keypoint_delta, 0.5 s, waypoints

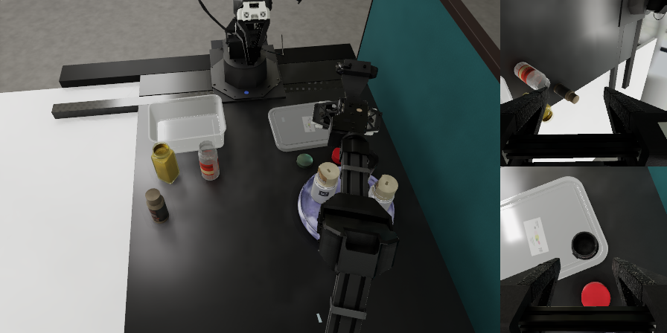R 227 725 669, 12 78 61, 98 0 -19, 58. L 5 521 655, 5 71 -70, 7 -71 -71, 58. Camera 815, 0 81 59, 100 0 0

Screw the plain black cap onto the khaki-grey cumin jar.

R505552532494504496503503494 L500500500500496497499503503
